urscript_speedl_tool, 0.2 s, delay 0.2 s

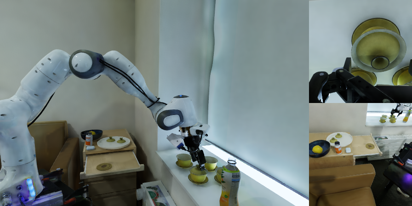R 204 407 816, 26 97 5, -18 0 98, 85. Camera 558, 0 13 99, 100 1 0

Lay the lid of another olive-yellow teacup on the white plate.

speedl(in_tool([-0.003, -0.001, -0.003, 0.00, 0.00, 0.00]), a=5)
rq_move(159)
